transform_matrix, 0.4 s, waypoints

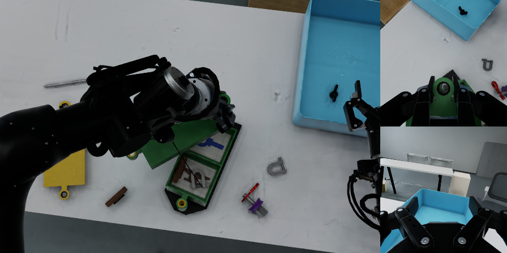R 533 -355 194, 99 12 -3, 12 -98 14, 88. L 453 -42 181, 30 -40 -87, -80 -60 0, 31. Camera 174 -2 1019, 25 3 -97, 11 -99 0
right matrix: 0.017 0.121 0.993 0.533 0.145 -0.983 0.117 -0.355 0.989 0.142 -0.035 0.194; gripper: 0.088
left matrix: 0.518 -0.803 0.296 0.453 -0.695 -0.596 -0.402 -0.042 0.500 0.003 -0.866 0.181; gripper: 0.031

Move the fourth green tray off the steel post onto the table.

right matrix: 0.010 0.167 0.986 0.524 0.153 -0.975 0.164 -0.345 0.988 0.149 -0.035 0.197; gripper: 0.078
left matrix: 0.529 -0.795 0.297 0.450 -0.666 -0.606 -0.435 -0.043 0.526 0.033 -0.850 0.185; gripper: 0.000
